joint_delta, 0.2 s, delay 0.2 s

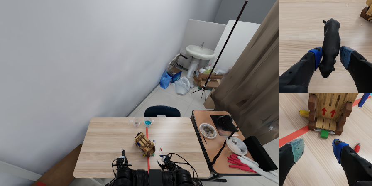R joints -16 44 -32 90 10 14 14, 214 -91 90, 57 68 -46, 80 -59 12, 42. L joints 28 -44 29 92 -47 26 -22, 222 225 74, 88 5 -47, 5 -100 -3, 27. Camera -109 75 1221, 70 2 -71, 3 -100 1

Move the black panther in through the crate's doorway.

R433705551589381459700501 L544387569613718487473473
